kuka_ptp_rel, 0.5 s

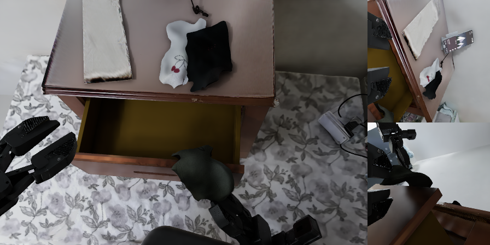R joints 43 -16 16 -123 -56 -7 58, 224 -23 373, 52 65 55, 77 -7 -64, 18. L joints 84 48 122 -153 115 38 -13, 315 248 565, 75 -52 -41, -57 -82 0, 29. Camera 149 -6 1051, 35 8 -93, 2 -100 -7

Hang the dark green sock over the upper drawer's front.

R: PTP_REL {A1 1.24, A2 -4.24, A3 0.56, A4 1.76, A5 -3.03, A6 -4.52, A7 2.06}
R: GRIP(35.5)
L: GRIP(28.4)
